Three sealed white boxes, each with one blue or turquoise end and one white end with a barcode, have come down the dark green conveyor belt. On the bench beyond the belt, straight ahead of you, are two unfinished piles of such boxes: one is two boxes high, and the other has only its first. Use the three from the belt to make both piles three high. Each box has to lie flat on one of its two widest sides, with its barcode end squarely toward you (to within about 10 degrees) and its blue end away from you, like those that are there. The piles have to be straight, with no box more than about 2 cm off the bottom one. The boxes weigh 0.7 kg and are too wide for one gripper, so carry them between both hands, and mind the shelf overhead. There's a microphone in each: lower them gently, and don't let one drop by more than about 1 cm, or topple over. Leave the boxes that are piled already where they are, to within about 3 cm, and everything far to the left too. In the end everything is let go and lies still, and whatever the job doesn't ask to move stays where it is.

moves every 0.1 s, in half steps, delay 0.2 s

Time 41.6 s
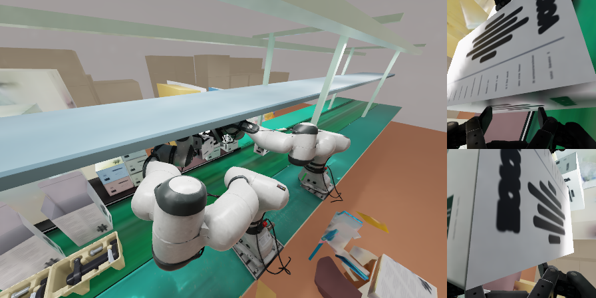C531 R461630495416553507450418528070e599589406 L444632463489568572573555459070e474581302

R491468508493490505500 L547464597516518490500
R494472508493492505500 L550470599515518489500
R499476504493492505500e492508509 L555474596513518490500
R502478501493492505500e493514505 L558476593513518490500
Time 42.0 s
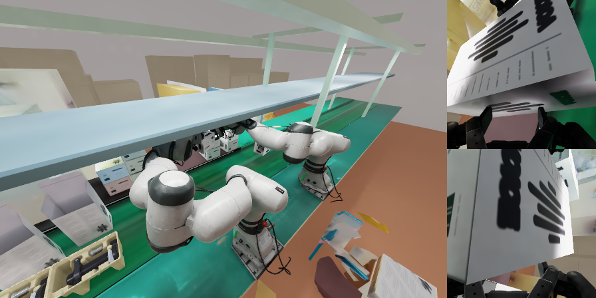C531 R464627508415553508451418529070e595590411 L446628476497564577572555457070e466584311

R503480503493492505500 L562476591515520489500
R505484504493494505500 L565478591515520489500e464520574
R507484501492494506500 L566478589513520490500e468516575
R511484499492494506500e497506503 L570480585512518492500
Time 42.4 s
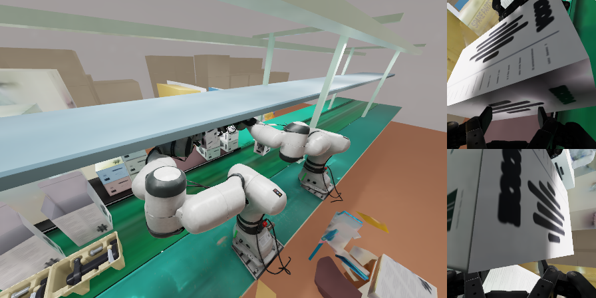C531 R469625518416553509452418531070e593591414 L450626488506560580570555454070e459588321

R513484497492494506500e497512500 L573480584512518492500
R514486499493494505500 L576482584513518490500
R513490497493494505500 L575484581511518491500
R515486497492494506500 L575482581511518491500e486508579
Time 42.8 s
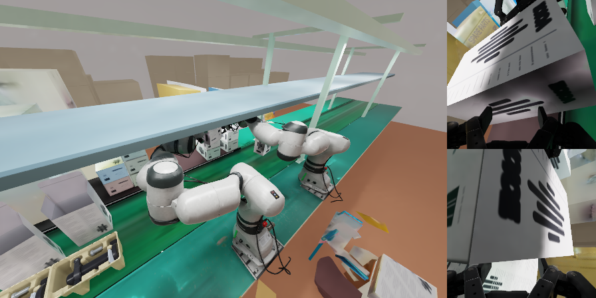C531 R478624529415552511454418533070e592591417 L458626500515555582568555451070e455592332

R515486497492494506500e499508502 L578482578509516492500e489502579
R517488496495494506500e497516500 L579482577511516491500
R515488497495494506500 L580484575509516492500
R515490497495494506500 L580486575509516492500e497508578
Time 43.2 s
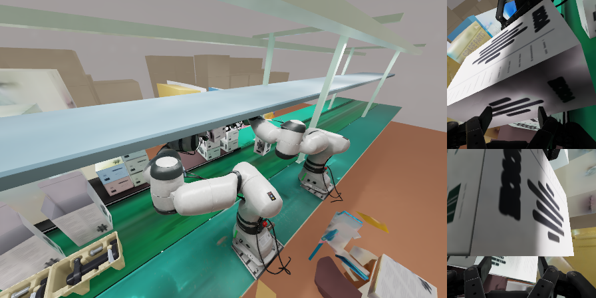C531 R488624540416552513455418536070e590591420 L466626512524551583565555447070e452595343

R515490497495494506500 L582484574509514492500e501498579
R517488499494494508500e496510505 L583482572508514494500
R517490499494494508500e496516505 L582482571508514494500
R514492499495494506500 L580486570506514492500
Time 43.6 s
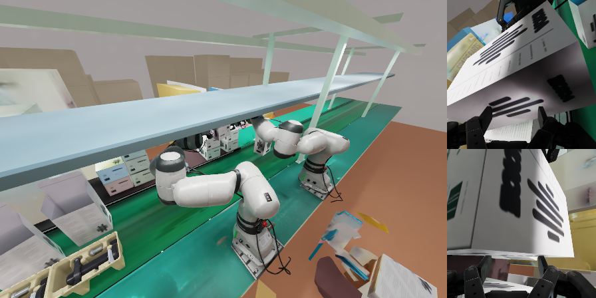C531 R500624551416552517457418538070e588592424 L477626525533547582562555444070e452598357

R513492503496496505500 L579486571506514492500e511502580
R510490503496496505500 L577484573506512492500e517492582
R510490503495496506500 L580482572505512494500
R508492506495496506500e493512518 L579484574505510494500
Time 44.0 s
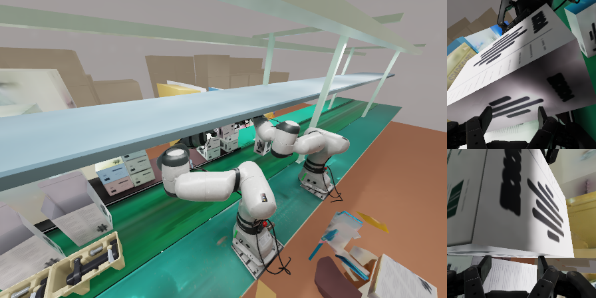C531 R509625559416551519459418540070e587594428 L485627534539545580559555441070e453601367

R505492509495496506500e492516519 L575484576505510494500
R501492508495494506500 L571484575505510494500
R495490512495496506500 L565484578504510495500e536496582
R489488517496496507500 L563482581505508497500e542492584
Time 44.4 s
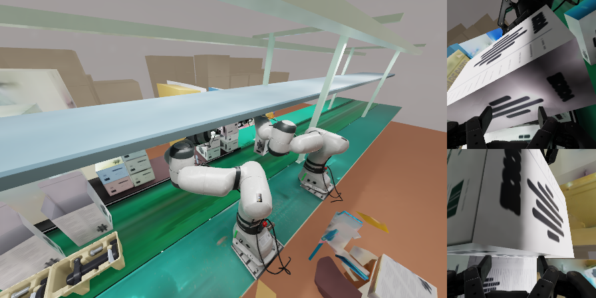C531 R519626569417552523461418542070e585595434 L493628546543544579557555438070e456601380

R483490517496496507500 L557482582504508498500
R472492524496494507500 L550484584504506495500
R462494523495494506500e495512540 L541484582502506494500
R456492518496494505500e496512536 L535482576505506494500
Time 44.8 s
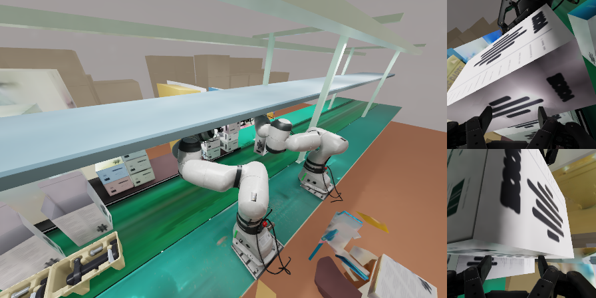C531 R526627582418551527463418544070e583596444 L499629560547544577553555436070e463602394

R456490497495494506500 L536480554504506495500
R452490486496492507500 L534480544504504495500e535486542
R446490483496490507500 L529480537504504495500e532478537
R447490489496492507500 L529478543504502495500
